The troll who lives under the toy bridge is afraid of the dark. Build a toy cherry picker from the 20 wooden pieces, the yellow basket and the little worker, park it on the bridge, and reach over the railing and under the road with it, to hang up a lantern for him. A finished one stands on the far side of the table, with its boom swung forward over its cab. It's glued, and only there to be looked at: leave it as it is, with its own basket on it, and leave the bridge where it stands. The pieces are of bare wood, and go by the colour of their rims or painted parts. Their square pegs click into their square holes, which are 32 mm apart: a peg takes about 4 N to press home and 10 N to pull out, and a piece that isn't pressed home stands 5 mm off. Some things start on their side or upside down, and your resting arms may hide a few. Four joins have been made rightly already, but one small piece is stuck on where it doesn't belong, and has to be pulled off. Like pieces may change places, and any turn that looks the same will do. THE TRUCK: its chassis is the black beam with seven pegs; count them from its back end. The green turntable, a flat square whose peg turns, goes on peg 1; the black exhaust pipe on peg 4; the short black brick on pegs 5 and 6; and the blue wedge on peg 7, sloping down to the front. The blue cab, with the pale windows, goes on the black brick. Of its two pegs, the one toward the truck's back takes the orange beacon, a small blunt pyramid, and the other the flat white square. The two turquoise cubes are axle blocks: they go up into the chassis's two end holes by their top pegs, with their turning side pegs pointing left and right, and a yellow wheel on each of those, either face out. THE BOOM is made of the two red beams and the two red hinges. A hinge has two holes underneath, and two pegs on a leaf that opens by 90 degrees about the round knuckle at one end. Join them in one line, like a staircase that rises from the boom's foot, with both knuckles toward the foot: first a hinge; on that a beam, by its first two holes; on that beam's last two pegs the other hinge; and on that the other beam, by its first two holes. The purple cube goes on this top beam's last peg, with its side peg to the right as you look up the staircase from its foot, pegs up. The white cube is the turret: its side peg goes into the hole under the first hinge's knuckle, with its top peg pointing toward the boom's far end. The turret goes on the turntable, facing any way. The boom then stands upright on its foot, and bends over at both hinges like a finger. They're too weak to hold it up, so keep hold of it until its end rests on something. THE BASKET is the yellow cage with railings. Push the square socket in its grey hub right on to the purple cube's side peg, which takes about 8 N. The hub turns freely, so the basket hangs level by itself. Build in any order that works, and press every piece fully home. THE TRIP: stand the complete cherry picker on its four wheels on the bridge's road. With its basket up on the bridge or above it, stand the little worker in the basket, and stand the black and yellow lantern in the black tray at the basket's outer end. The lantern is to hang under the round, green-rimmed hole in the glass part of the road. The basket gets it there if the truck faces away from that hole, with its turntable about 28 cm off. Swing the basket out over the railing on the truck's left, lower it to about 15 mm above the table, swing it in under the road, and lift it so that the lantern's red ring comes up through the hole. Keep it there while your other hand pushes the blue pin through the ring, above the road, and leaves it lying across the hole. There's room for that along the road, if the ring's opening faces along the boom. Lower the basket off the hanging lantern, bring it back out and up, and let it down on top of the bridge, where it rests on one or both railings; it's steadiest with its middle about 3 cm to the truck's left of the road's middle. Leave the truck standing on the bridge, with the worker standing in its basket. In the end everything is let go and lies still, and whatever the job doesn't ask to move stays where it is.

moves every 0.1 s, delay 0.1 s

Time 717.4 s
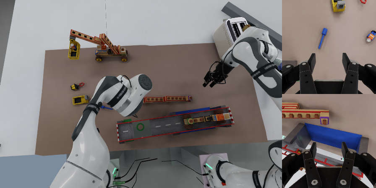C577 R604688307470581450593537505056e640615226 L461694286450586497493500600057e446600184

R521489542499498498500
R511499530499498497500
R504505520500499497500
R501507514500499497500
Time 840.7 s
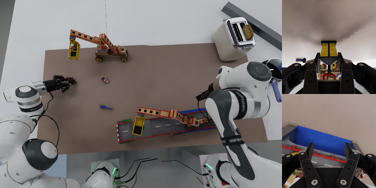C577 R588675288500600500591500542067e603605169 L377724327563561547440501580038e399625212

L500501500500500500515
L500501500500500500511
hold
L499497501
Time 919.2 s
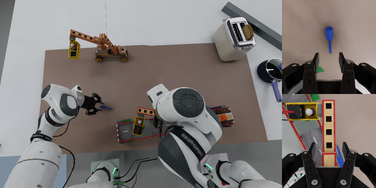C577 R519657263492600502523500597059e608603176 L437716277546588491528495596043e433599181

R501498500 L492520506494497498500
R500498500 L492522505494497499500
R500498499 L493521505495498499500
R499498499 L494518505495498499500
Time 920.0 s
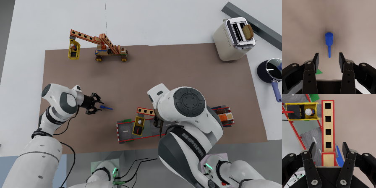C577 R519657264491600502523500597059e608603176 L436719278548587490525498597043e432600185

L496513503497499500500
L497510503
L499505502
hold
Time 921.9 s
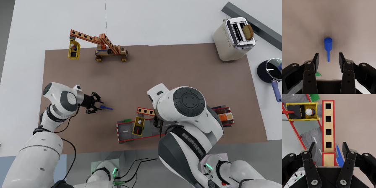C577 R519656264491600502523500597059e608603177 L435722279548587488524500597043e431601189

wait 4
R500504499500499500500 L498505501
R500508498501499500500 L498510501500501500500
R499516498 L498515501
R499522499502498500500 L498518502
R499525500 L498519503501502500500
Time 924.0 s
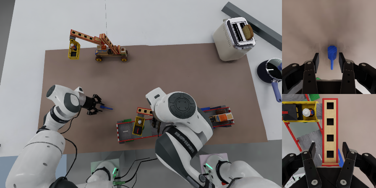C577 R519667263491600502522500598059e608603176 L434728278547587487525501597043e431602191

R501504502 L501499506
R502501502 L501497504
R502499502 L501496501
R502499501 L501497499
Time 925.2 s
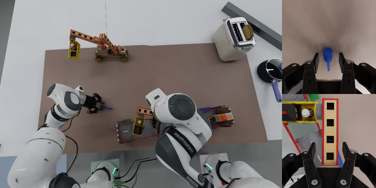C577 R518668263491600503521499598059e609603175 L435729280548587487525500597043e431603193

hold
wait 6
R499499500500500500460 L500499499500500500460
R499499500500500500460 L500500499500500500460
R499499500500500500460 L500500499499500500460
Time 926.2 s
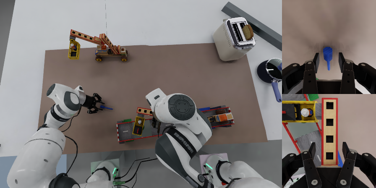C577 R519668263491600503521499598051e609603175 L435728280548587487525500597034e431603193

R499499500500500500460 L500501499499500500475
R499500500500500500468 L500501499500500500483
R499500500500500500468 L499501500500500501483
R499500500500500500468 L499501500500500501483
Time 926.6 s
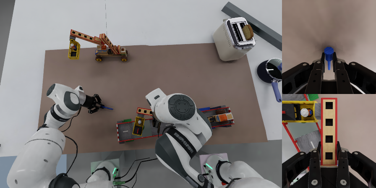C577 R519668263491600503521499598032e609603175 L435728279549586487525500597017e431603193

hold
hold
hold
hold
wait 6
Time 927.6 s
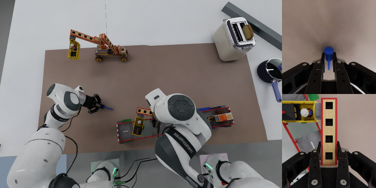C577 R518668263491600503521499598032e608603175 L435728279549586487525500597017e431603193

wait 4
R501498500
R501498500500501501490
R502495502500502503490 L500495499
R503492503501503505490 L500490499
R505489508501505506490 L504476496500499500490
R506488510501507507490 L508462493
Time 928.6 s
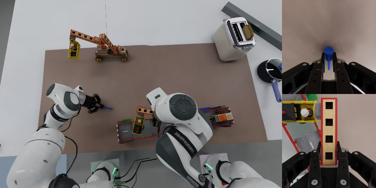C577 R519667264490599504522498597032e609603175 L434727280548587488525500597017e431602192

R504492507500506506490 L509465492
R504494509500507505490 L515462486499498499490
R505496511500508504490 L520463481499497499490
R506497514500510504490 L523463478499497499490
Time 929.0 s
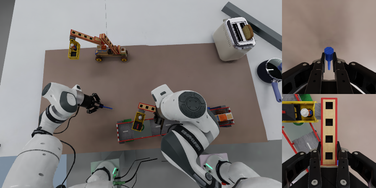C577 R521665268486599507529498596032e611602175 L436718279548587489522500597017e432600185

R507497516499511503490 L526461475499497499490
R508498518499512502490 L527460474499496499490
R509499519499513502490 L528459473500496499490
R505498514499510502490 L521470479
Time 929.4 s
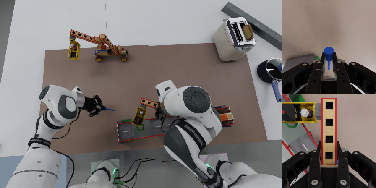C577 R523665273486599508538498593032e611602176 L443708273548587491518500598017e434598173

R504497513499510501490 L521470478500497499490
R505496513499511501490 L522469478499496499490
R507496515500512501490 L526464476499496499490
R505496511500510500490 L521471482500497499490
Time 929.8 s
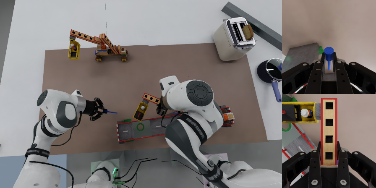C577 R526665277486599509546499589032e611602178 L448699268548587493514500599017e436598162

R505498511499510499490 L523469480500497498490
R505499511499510498490 L524467478500496498490
R507501513498512497490 L528464476500496498490
R508504513497512495490 L534464473500495498490
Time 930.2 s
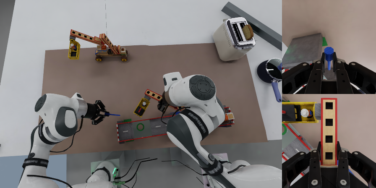C577 R528665281486599509553500585032e610603179 L454691263548588495510501600017e438599152

R507507513497511493490 L538466470501494497490
R504509511496510493490 L539470469501494497490
R501513510495509491490 L542479467501493496490
R498516508494507490490 L544486466501493495490
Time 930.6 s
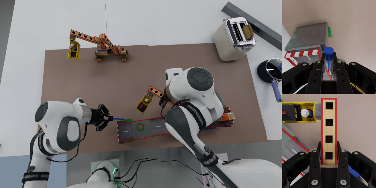C577 R532667285491599506560501580032e605605182 L462683256546589497504501600017e440602140

R496516506494506490490 L543491467501493495490
R493521505493505488490 L538501472501494495490
R492525504492503487490 L534508476502494495490
R491530503490502486490 L525512486502496495490
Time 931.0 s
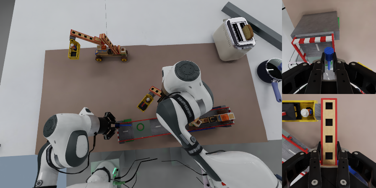C577 R533672286501600499563500577032e596610187 L471683247546589499498502600017e442606128

R490534503490501485490 L517513493502497495490
R490537503490501486490 L512506498502498495490
R489538503491500487490 L511499501502499495490
R489526503494499491490 L512494502502500495490
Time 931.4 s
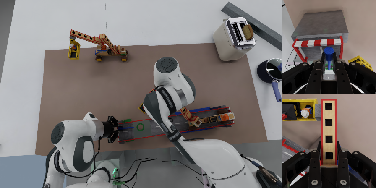C577 R533683287515598488565500576032e587620195 L474688244546589501495502600017e442609124

R489522501496499493490 L513491502502500495490
R488517499497498496490 L513491502502500495490
R489511499498498498490 L513491502502500495490
R489509499 L510492501502501497490
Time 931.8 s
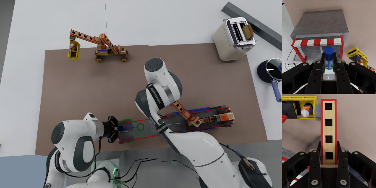C577 R532692287523596482565498576032e581628200 L475688244548588501494502600017e442609124

R491508499499498500490 L506494501
R491508500 L503496501
R491506500 L501497501
R491506500
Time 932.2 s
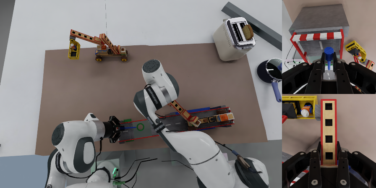C577 R532695287524595482565498576032e580629201 L477687244550587503494500600017e442609123

R491507500
R490508500
R490507500
R491507500500498502490
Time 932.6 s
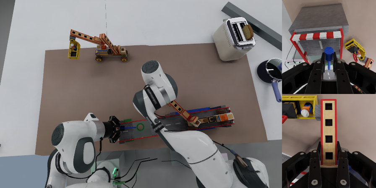C577 R532697287525595481565498576032e579630201 L477686244550587503495500600017e442609123

R491507500
R491505500
R491504501
R492503501
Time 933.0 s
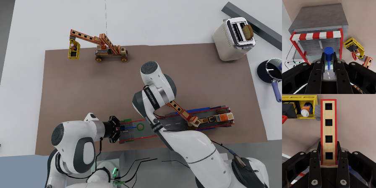C577 R532698287526595481564498577032e579631201 L477686244550587503495499600017e442609123

R492502501501498502490
R492502501501498502490
R492501501501498502490
R493501501
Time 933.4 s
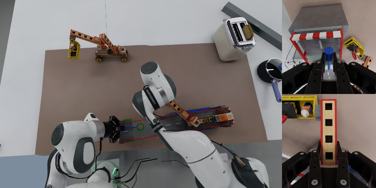C577 R531699286525595480564499577032e579631201 L477686244550587503495499600017e442609123

R496500502
R498499502
R499498501
R500498501
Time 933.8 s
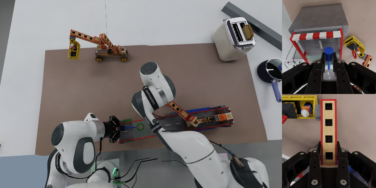C577 R530699286524595481563499577032e578632200 L477686244550587503495500600017e443609123

R500498501
hold
hold
hold
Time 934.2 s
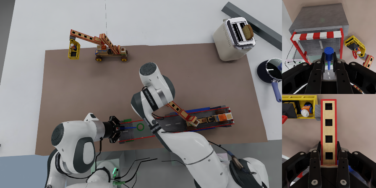C577 R529699287525595482563498578032e578632200 L477686244550587503495500600017e443609123

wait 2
R499500498499499501490
R497500496500498501490
R493500491500494501490
R489500486501491502490
R485501480501487502490
R484501475502486503490
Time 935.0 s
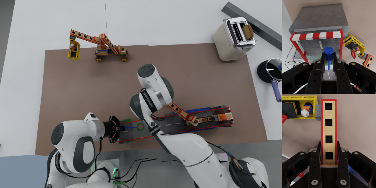C577 R528699286524595483559499580032e577632199 L477686244550587502495500600017e443609124

R487502471501485503490
R491502471501485502490
R499501476500489502490
R503500478500491501490
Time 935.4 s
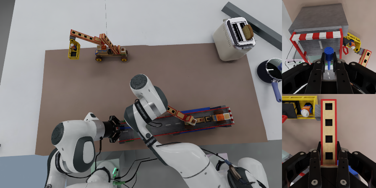C577 R519699279524597490545498589032e576631192 L477686244550587502495500600017e443609124

R506499481499492501490
R506499482499492501490
R507500482499493501490
R507500483499493501490
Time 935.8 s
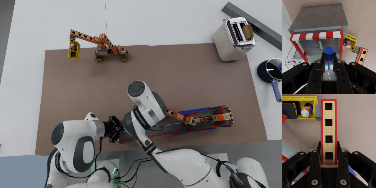C577 R517699275524597492538498592032e576629188 L477686244550587502495500600017e443609124

R508501485499494500490
R509501485499495500490
R509501486499495500490
R509501487499496500490
